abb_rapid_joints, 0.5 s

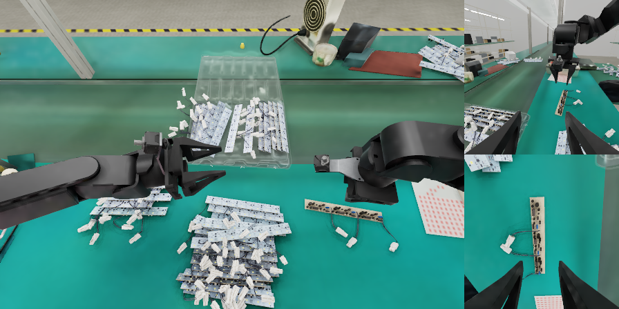R joints -34 56 61 -121 -55 20 88, 375 -222 118, 0 0 -100, 98 -20 0, 40. L joints 33 -54 -74 111 42 -20 19, 401 59 200, 18 -98 2, -98 -18 0, 49. Torso joints 59. Base. Camera 217 26 544, 50 1 -87, 1 -100 -1
T_ROB_R: MoveAbsJ [-34.4,55.8,61.3,-121.3,-54.6,20.1,87.6], vmax, fine, tool0;
T_ROB_R: g_MoveTo 39.6;
T_ROB_L: MoveAbsJ [33.3,-53.7,-73.9,110.6,41.7,-20.0,19.0], vmax, fine, tool0;
T_ROB_L: g_MoveTo 48.8;
Set_torso [58.9];
Set_base [0.0,0.0,0.0];

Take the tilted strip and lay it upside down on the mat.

T_ROB_R: MoveAbsJ [-36.9,56.6,63.6,-121.9,-55.1,19.7,87.0], vmax, fine, tool0;
T_ROB_R: g_MoveTo 39.8;
T_ROB_L: g_MoveTo 49.8;
